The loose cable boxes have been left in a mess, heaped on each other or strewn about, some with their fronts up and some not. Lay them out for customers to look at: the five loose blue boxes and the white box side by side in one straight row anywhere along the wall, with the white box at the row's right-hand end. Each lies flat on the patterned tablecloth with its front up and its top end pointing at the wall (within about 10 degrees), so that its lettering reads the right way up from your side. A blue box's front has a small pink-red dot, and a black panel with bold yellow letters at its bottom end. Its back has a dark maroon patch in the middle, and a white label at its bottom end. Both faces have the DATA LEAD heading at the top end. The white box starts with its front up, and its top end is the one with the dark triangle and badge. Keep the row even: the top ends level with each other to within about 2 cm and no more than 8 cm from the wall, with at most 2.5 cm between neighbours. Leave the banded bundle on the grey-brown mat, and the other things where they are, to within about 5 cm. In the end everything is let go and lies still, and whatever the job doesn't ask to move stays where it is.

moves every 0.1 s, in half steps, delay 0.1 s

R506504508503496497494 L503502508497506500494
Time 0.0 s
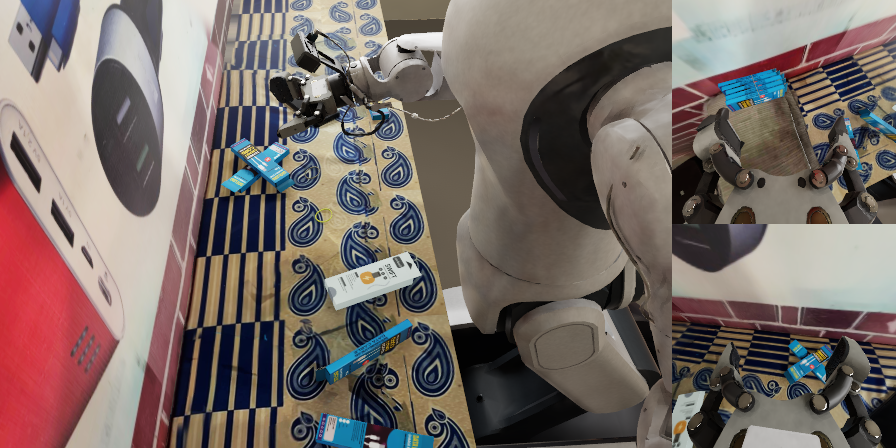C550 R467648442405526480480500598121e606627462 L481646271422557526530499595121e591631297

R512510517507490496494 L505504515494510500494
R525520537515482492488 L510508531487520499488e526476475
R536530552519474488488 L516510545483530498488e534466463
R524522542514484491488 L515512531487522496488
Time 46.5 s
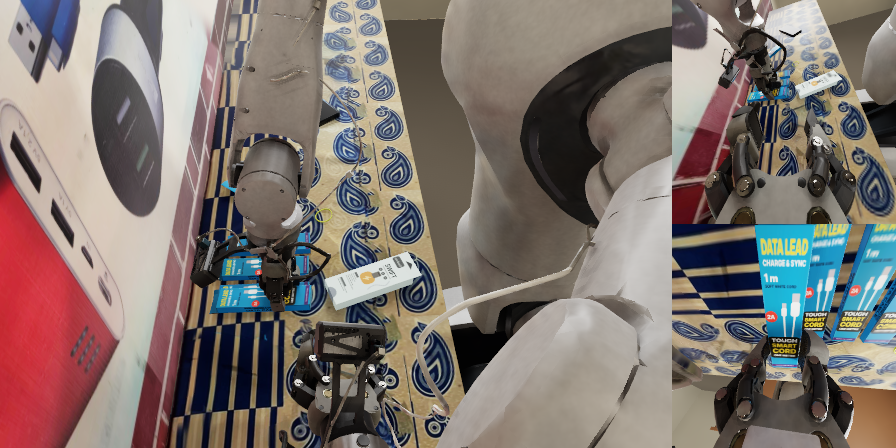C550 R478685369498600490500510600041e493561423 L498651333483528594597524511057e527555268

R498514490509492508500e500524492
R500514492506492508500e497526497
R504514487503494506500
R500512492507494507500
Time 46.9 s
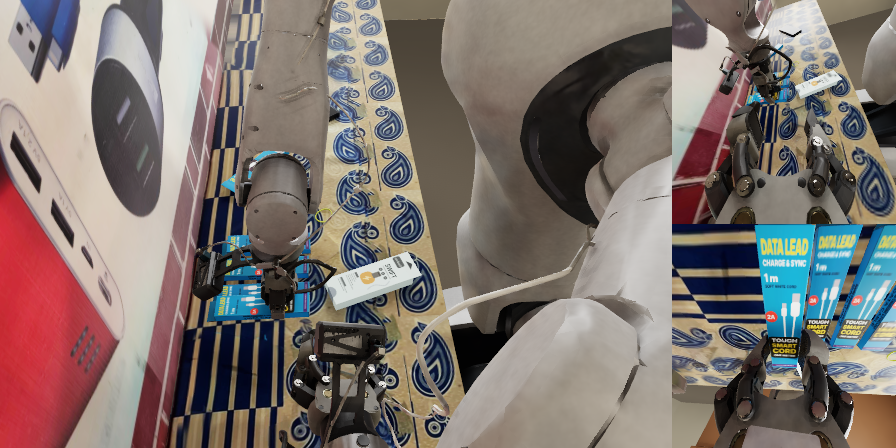C550 R477688367493600496494504600041e494564420 L498651333483528594597524511057e527555268

R500510492506494505500
R503506494
Re497508506
Re496508507
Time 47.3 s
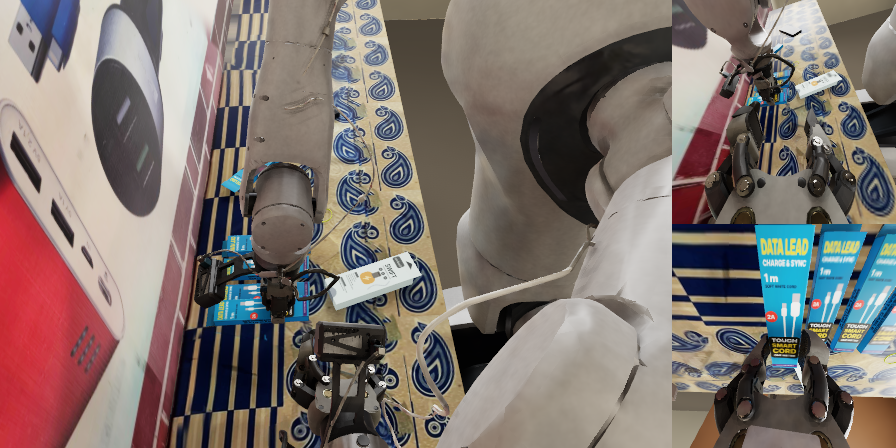C550 R477689367490599499491500600041e495566417 L498651333483528594597524511057e527555268

R503502497
hold
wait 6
R501512499
R500526497
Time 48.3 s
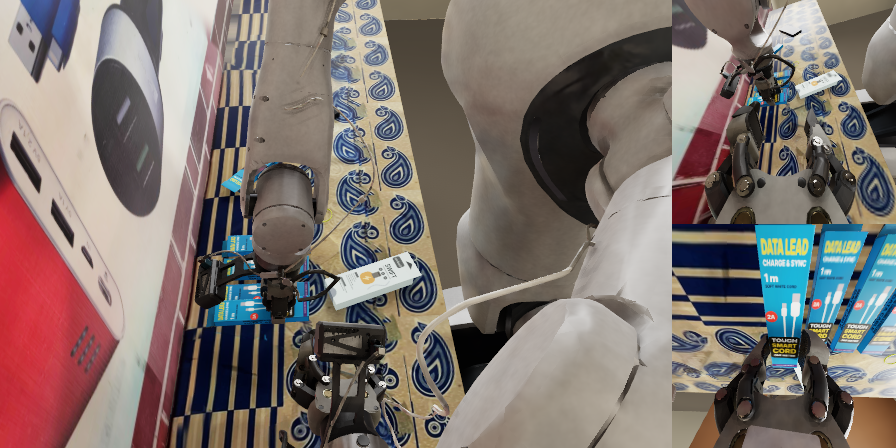C550 R477690366490599498491501600041e494567418 L498651333483528594597524511057e527555268

R500534500
R501536499500502500500
R503528500
R504520498
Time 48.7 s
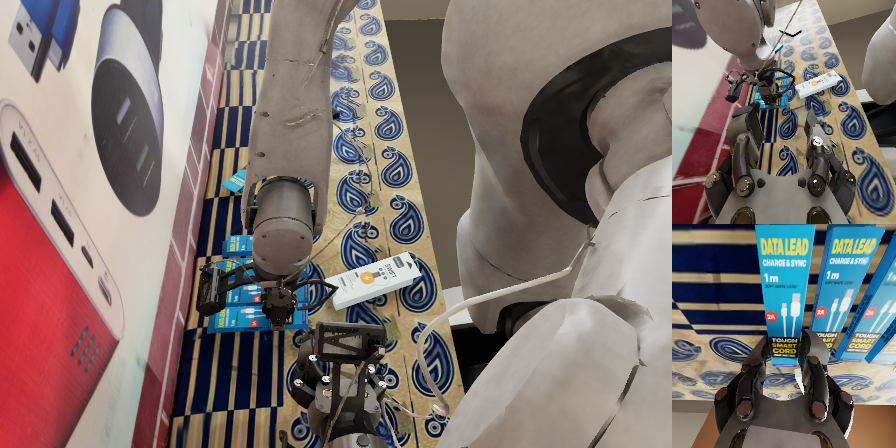C550 R476696366490599498492501600041e494572417 L498651333483528594597524511057e527555268

R503510500500498500514
R501504499500498500509
R500500500500500500505
hold
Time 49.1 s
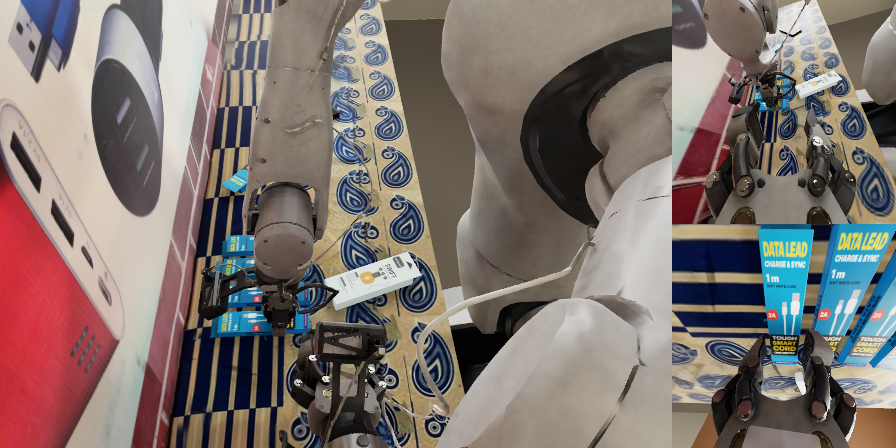C550 R476697366490599498492501600050e494573417 L498651333483528594597524511057e527555268

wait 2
R501494499
R500486500
R501468501
R503456503500498500500
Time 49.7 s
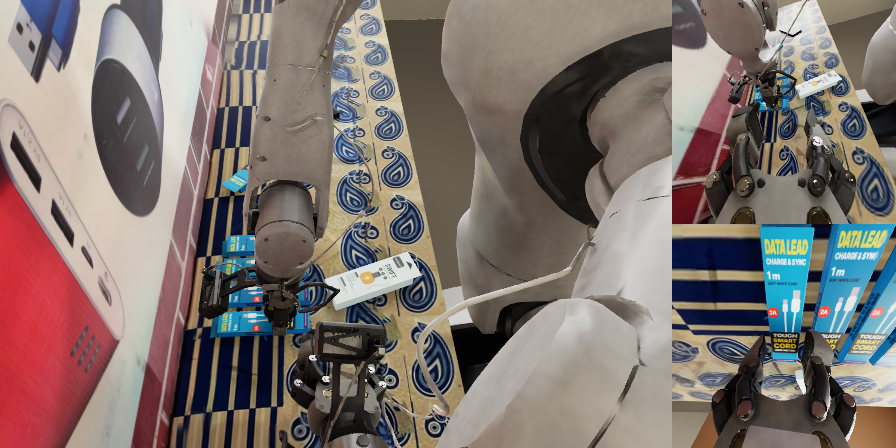C550 R477696366490599498492501600050e494572417 L498651333483528594597524511057e527555268

R523462513500492497530
R545472525501488496530
R559486533503484494520
R561492535501482493500e490484532
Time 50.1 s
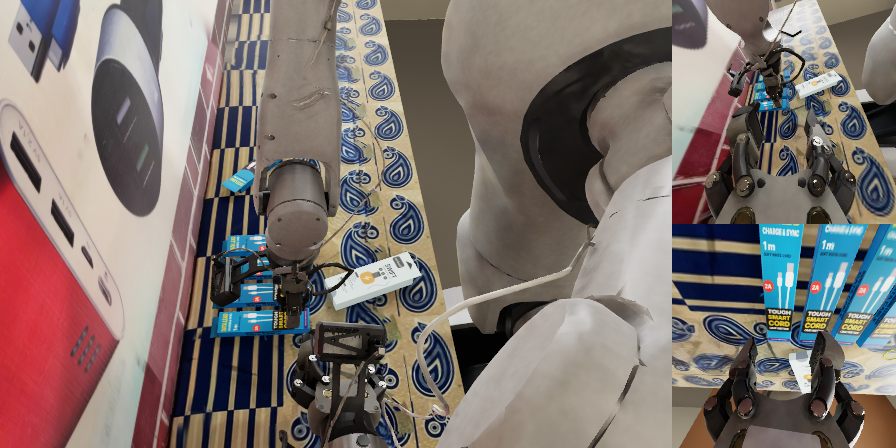C550 R484690370492600499486500599077e494565420 L498651333483528594597524511057e527555268

R556496533500484494500e490490532
R559496533500486494500
R564496534503484494500
R558496532503486494500
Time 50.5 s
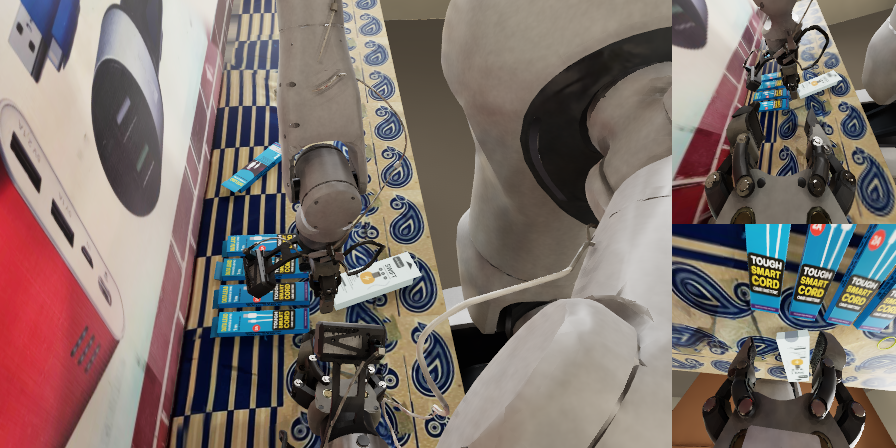C550 R496689377497600499474500597079e492562424 L498651333483528594597524511057e527555268

R549496527501486496500
R542496523500488497500e495498517
R536498520500490497500e495502517
R532498516500494494500
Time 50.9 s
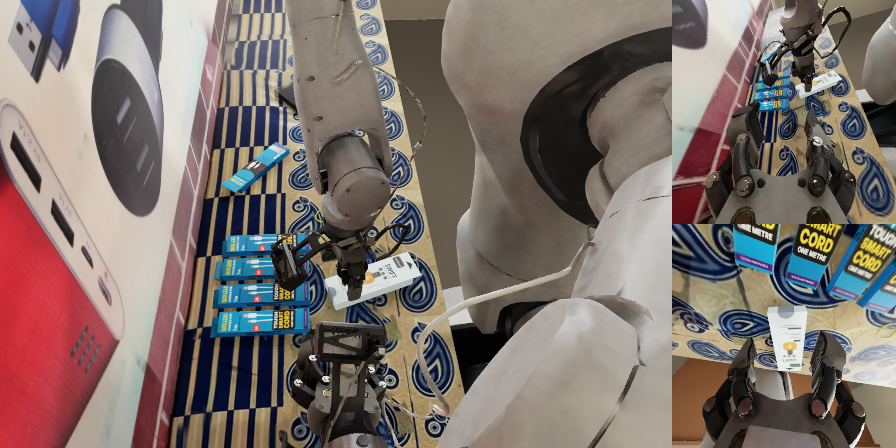C550 R505688382499600499465500594079e492560426 L498651333483528594597524511057e527555268

R526498513500494497500
R519498509
R514498508501496499500
R512498505
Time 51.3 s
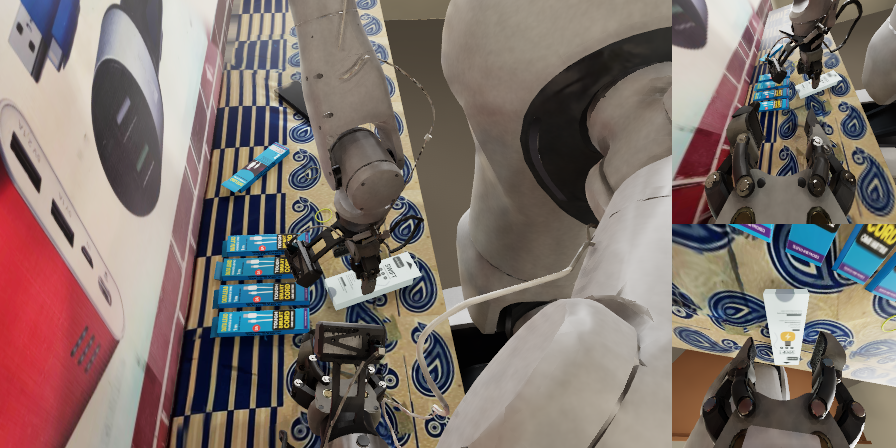C550 R510688385501600500462501592079e492560428 L498651333483528594597524511057e527555268

R510498507499496499500
R513500507
R512500508501496499500
R507500507
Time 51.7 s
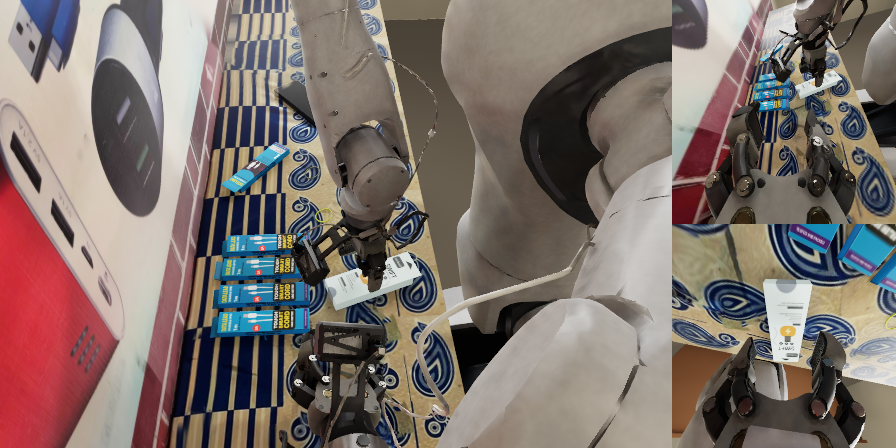C550 R513688386502600499460502592079e492560428 L498651333483528594597524511057e527555268

R502500504
hold
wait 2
R499514501
R500530503
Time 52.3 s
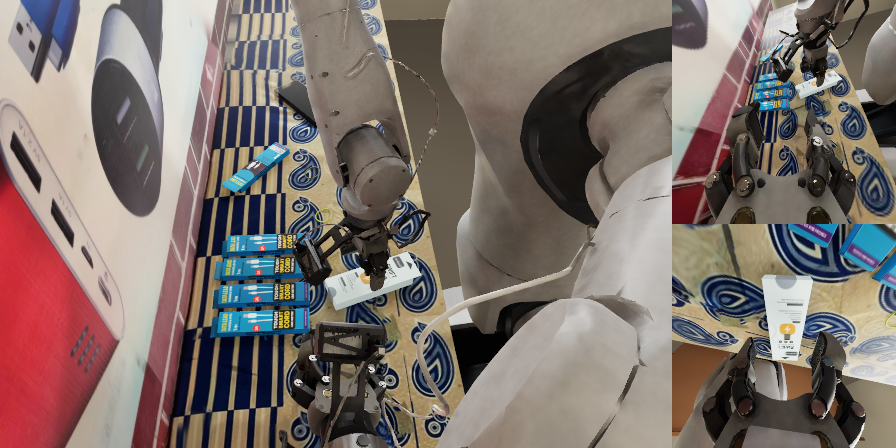C550 R513688386502600500459501591079e492561428 L498651333483528594597524511057e527555268

R504542501
R504544501
R503532500
R503522500
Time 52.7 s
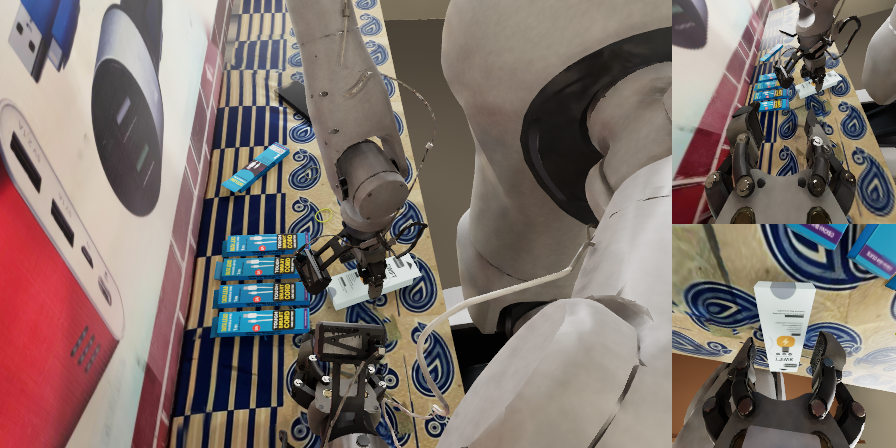C550 R513695387502600500459501591079e491566426 L498651333483528594597524511057e527555268

R503510497500498500494
R503504497500498500494
R501502499499500499488
R501502499499500499488
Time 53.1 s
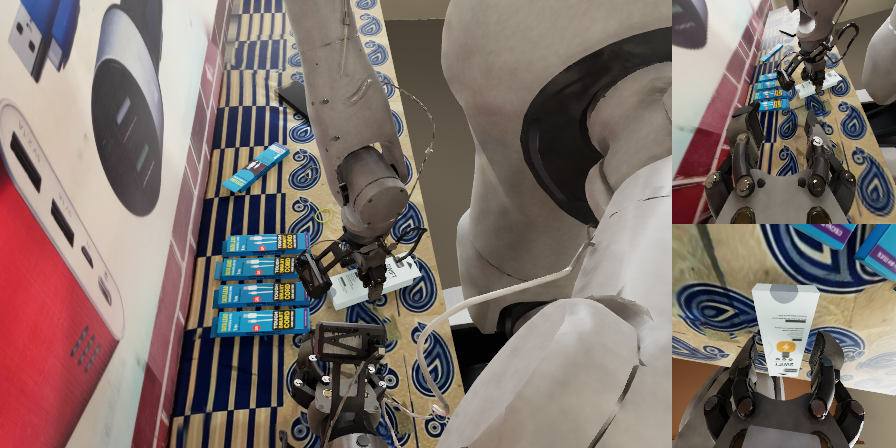C550 R513697387502600500458501591073e492567425 L498651333483528594597524511057e527555268

R501502501500500500488
R501500501500500500488
R503500500500500500488
R503500500500500500488
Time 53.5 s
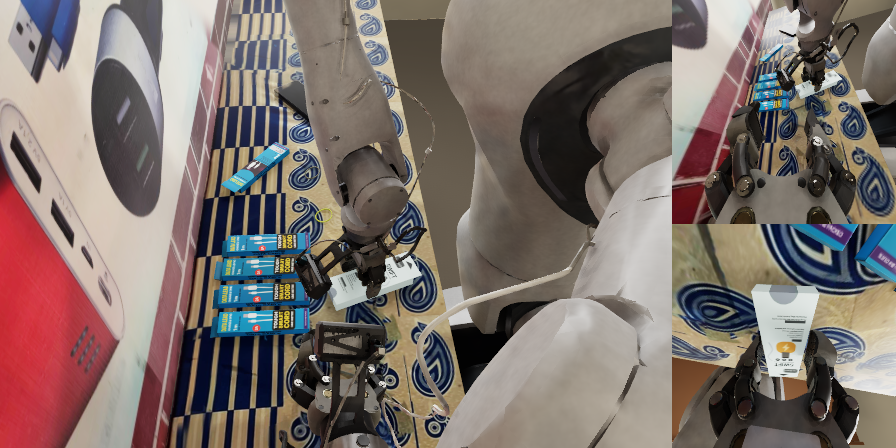C550 R513697387502600500458501591059e492568425 L498651333483528594597524511057e527555268

R501500501500500500494
R501500501500500500494
R501494499500502500494
R501486499500502500504
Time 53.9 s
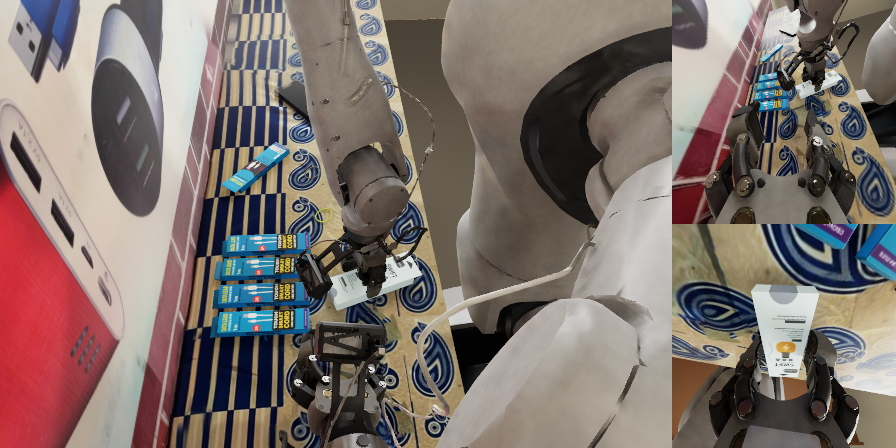C550 R513697387502600500458501591059e492567425 L498651333483528594597524511057e527555268

R499470499
R497458500500498500500
R492464503500488500500
R486474509497478500500e501472514
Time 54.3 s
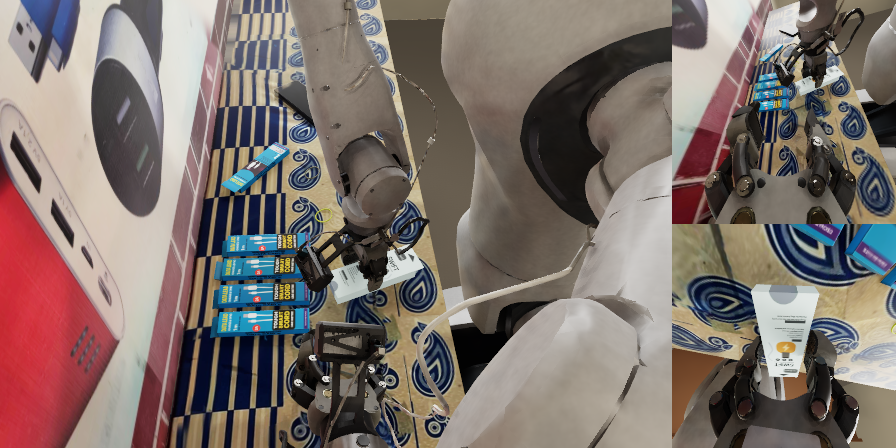C550 R513692387502600501456501590059e492563426 L498651333483528594597524511057e527555268

R479486513499470501500e501480514
R478494521500466500500
R477498519500464500500
R477500522501464501500
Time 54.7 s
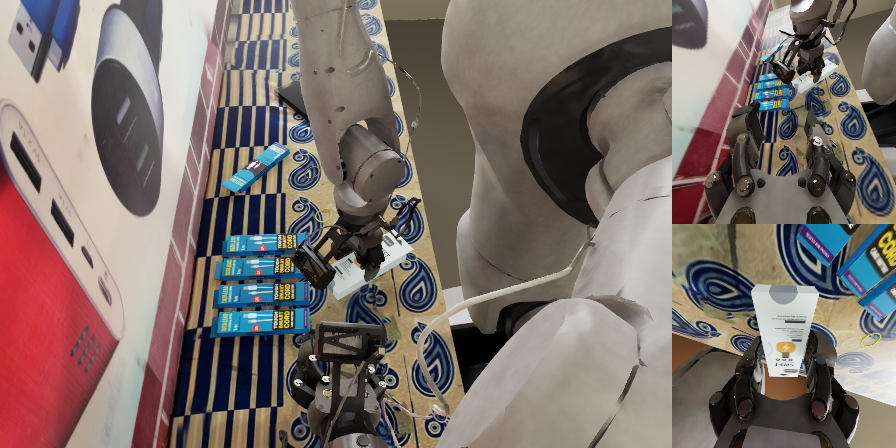C550 R510689390503600500437502578059e492558428 L498651333483528594597524511057e527555268

R477500522501464501500e500492508
R475500521500462500500e496496516
R478500518499464499500
R475500521500464500500
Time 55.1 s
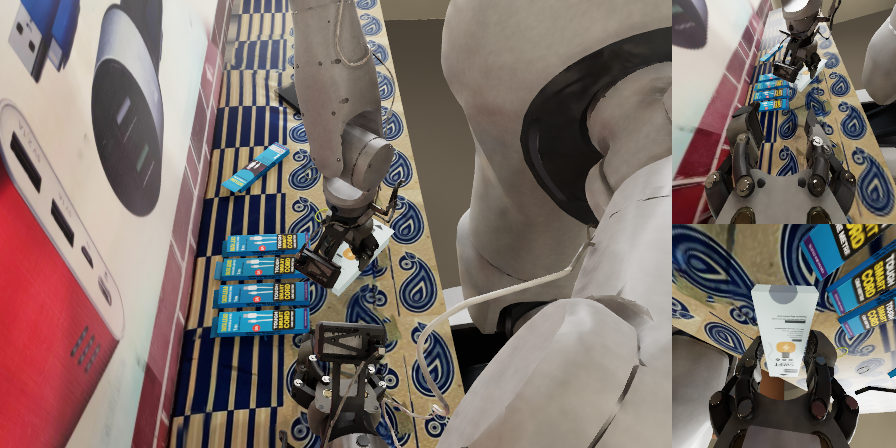C550 R505689394502600500418502557059e493555428 L498651333483528594597524511057e527555268

R474498522501464501500
R475498521501464501500e496496516
R475500521501464501500e494500521
R479500516499466499500
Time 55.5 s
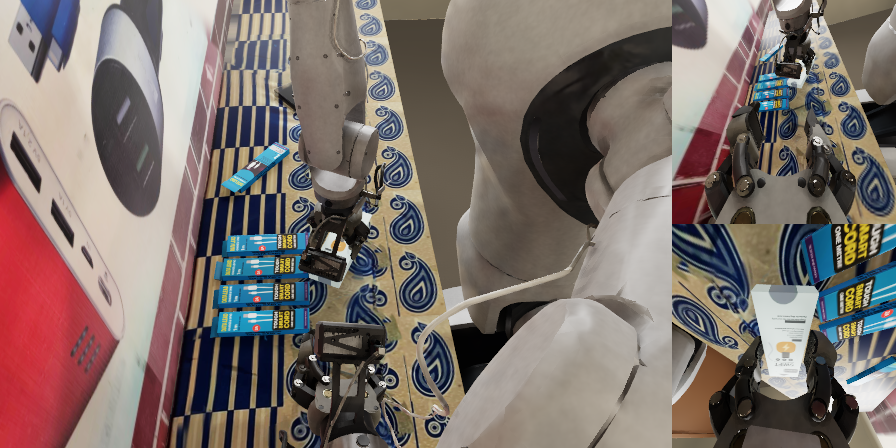C550 R500689399501600502405501532059e494553428 L498651333483528594597524511057e527555268

R479500519500464500500
R474500522501464501500
R475500521501462501500e496500519
R474500519500462500500e492502526
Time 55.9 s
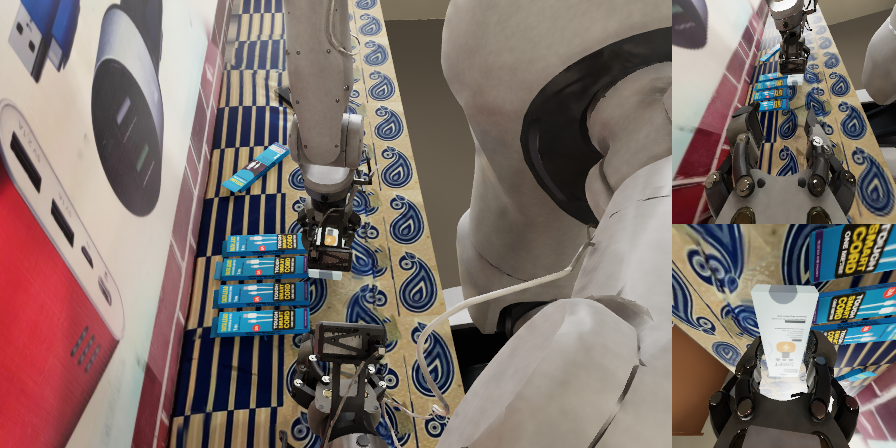C550 R495689403501600502400501505059e494552429 L498651333483528594597524511057e527555268

R479500516499466499500
R479500519500466500500
R478500521500464500500
R475500521500462500500e496498516
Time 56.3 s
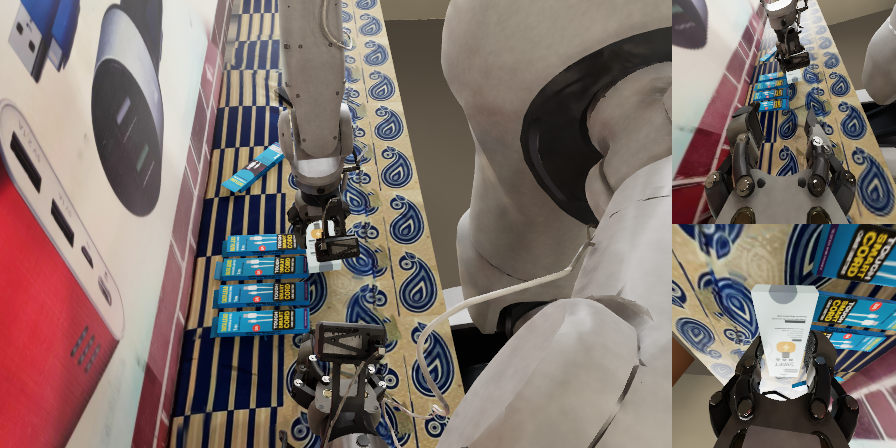C550 R491689406501600502403502477059e493551431 L498651333483528594597524511057e527555268

R475498521501462501500e495500523
R477500519500466500500
R481502518499466499500
R478500521500464500500
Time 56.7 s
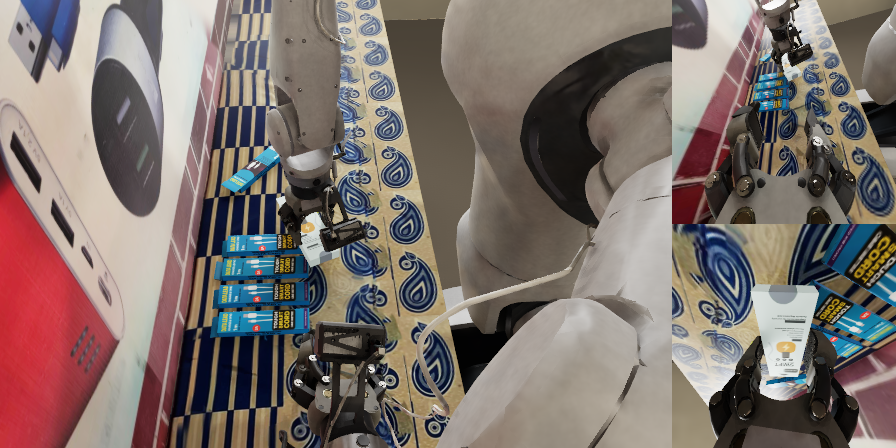C550 R486689410500600502413501451058e493551433 L498651333483528594597524511057e527555268

R475498521500464500500
R475498521500464500500e498500514
R475500521501464501500e496502519
R477500519500464500500
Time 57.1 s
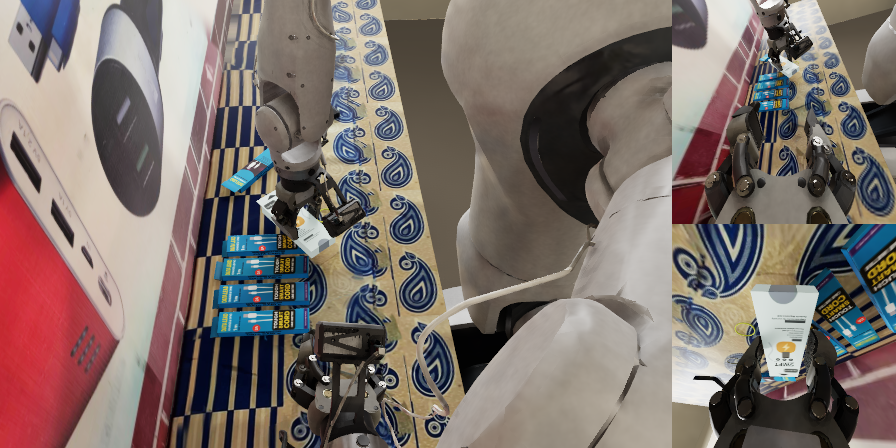C550 R481689413499600502430501429058e493550434 L498651333483528594597524511057e527555268

R481502521500464500500
R478500523500464500500
R478500521500464500500
R474500519501464501500
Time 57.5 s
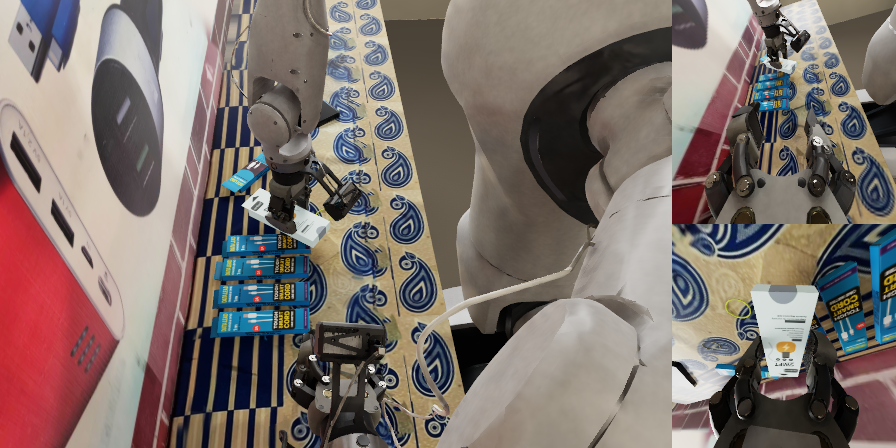C550 R477689417499600502452501412058e493550435 L498651333483528594597524511057e527555268

R477500519500464500500
R477498519500464500500e498502511
R475498521501464501500e496502513
R479500516500470500500
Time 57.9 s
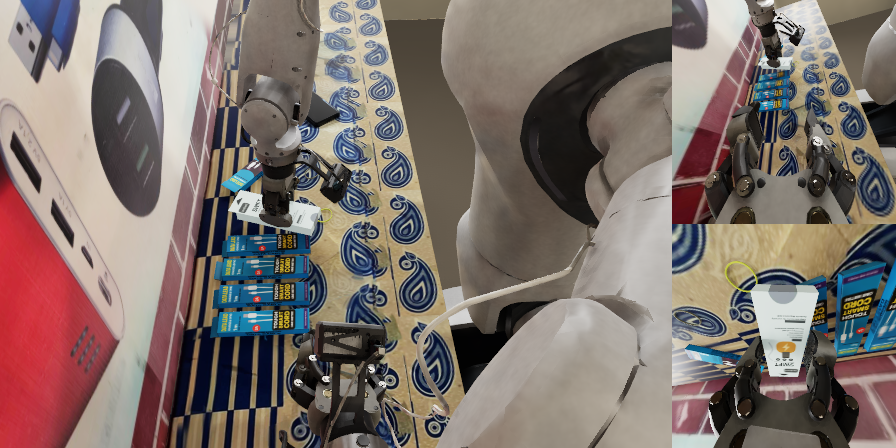C550 R472689420498600502479501402058e493550435 L498651333483528594597524511057e527555268

R488502513500480500500
R490502510500484500500
R492502509500482500500
R489502512500480500500
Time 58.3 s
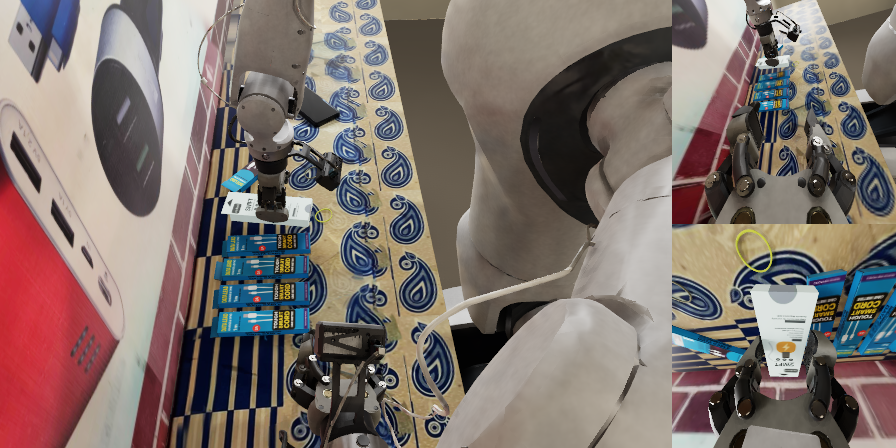C550 R469689422498600501495501400058e493550436 L498651333483528594597524511057e527555268

R492502512501484499500
R492502509501486499500
R493502504500486500500
R497500503500492500500e498502511
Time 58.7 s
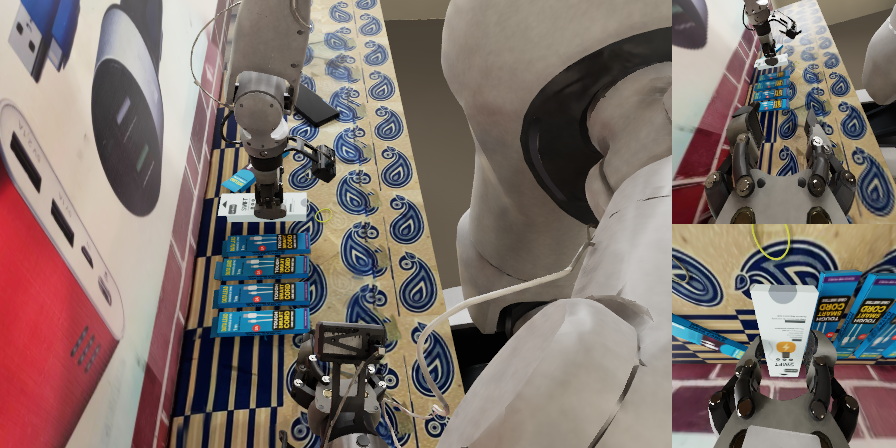C550 R466689424498600501507501400058e493550435 L498651333483528594597524511057e527555268

R501500501e498502511
hold
hold
hold
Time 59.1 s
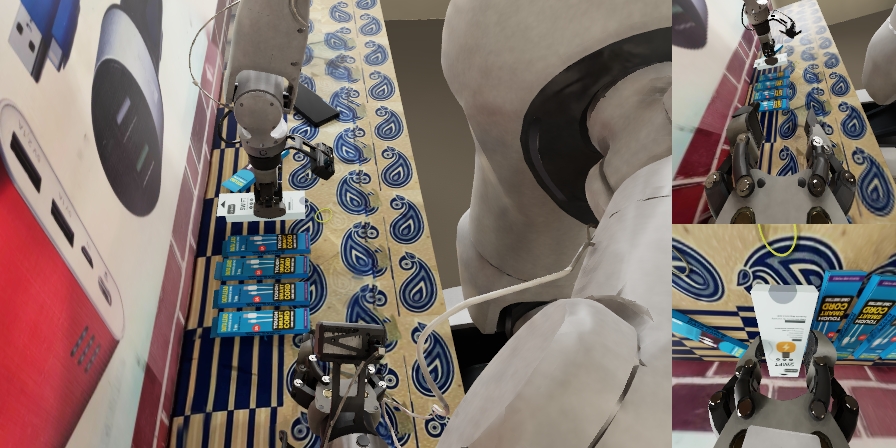C550 R466689424498600501509501400058e493551436 L498651333483528594597524511057e527555268

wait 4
R499514501
R499526501
R500534503
R499536504
R499526501
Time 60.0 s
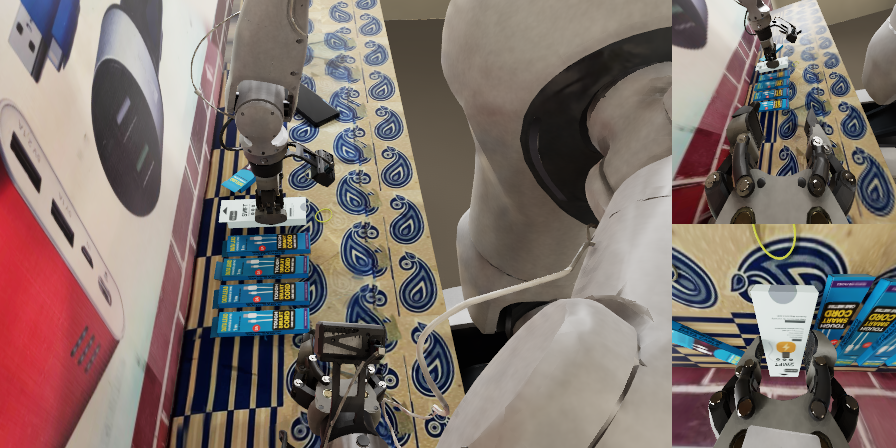C550 R466694424498600501509501400058e491555436 L498651333483528594597524511057e527555268

R499518501
R499508501500500500514
R499502501500500500509
R499500501500500500505
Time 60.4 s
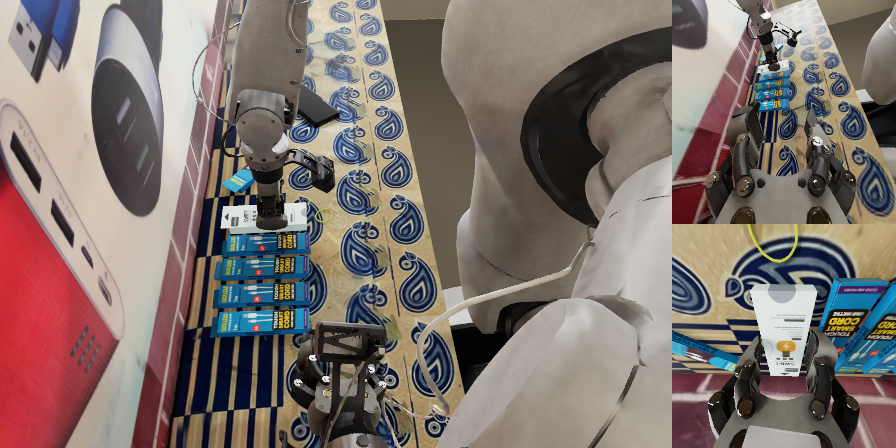C550 R466697424499600501509501400064e491558436 L498651333483528594597524511057e527555268

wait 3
R499492501
R499484501
R496468502
R496458502500498503500
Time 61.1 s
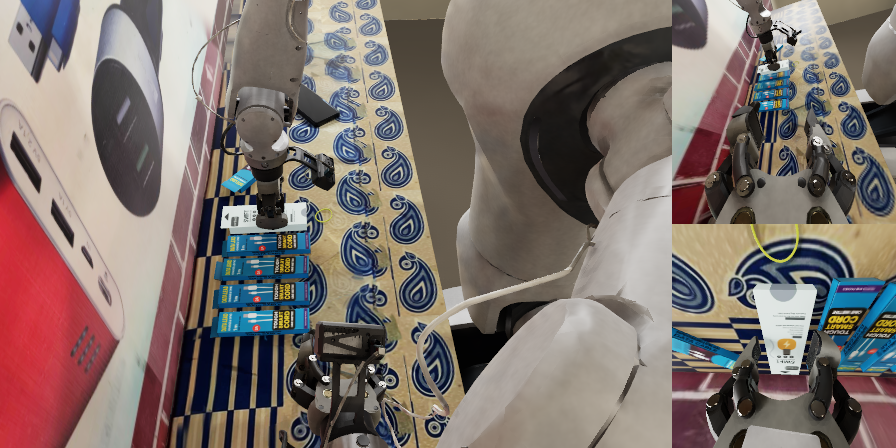C550 R467695425499600501509501400067e491556436 L498651333483528594597524511057e527555268

R489462512497490506495
R487472520496480507495e505472521
R482486537496474510500
R479494543493470510500
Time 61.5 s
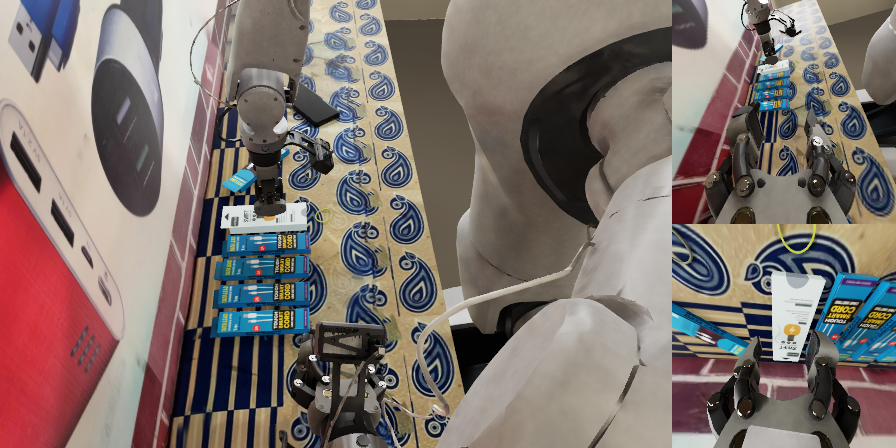C550 R465689427495600499520500402063e492551438 L498651333483528594597524511057e527555268

R481498550496468510500
R479498552496470510500
R481498547495470512500
R479498549495468512500
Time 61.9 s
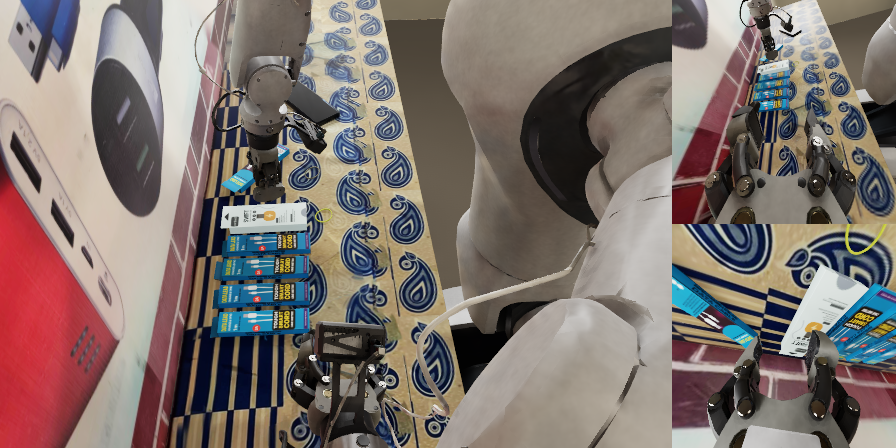C550 R461689435489599492543498410063e492550442 L498651333483528594597524511057e527555268

R482498549496468510500
R481498550496468510500
R481500547495470512500
R485500543496474510500e497510533
